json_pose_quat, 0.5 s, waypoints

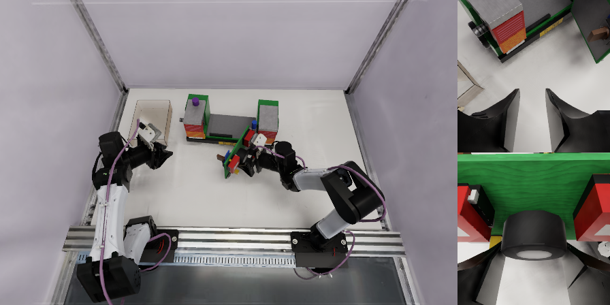R 298 -33 91, 45 85 -27, 89 -46 1, 66. L 258 237 218, 68 -65 -34, -69 -72 0, 32. Camera -173 12 956, 50 1 -87, 2 -100 -1
{"right": {"position": [0.298, -0.033, 0.091], "rotation": [0.312, -0.679, -0.414, -0.520], "gripper": 0.066}, "left": {"position": [0.258, 0.237, 0.218], "rotation": [0.213, 0.760, -0.307, 0.532], "gripper": 0.032}}

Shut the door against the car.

{"right": {"position": [0.328, -0.019, 0.090], "rotation": [0.182, -0.759, -0.241, -0.576], "gripper": 0.025}, "left": {"gripper": 0.033}}
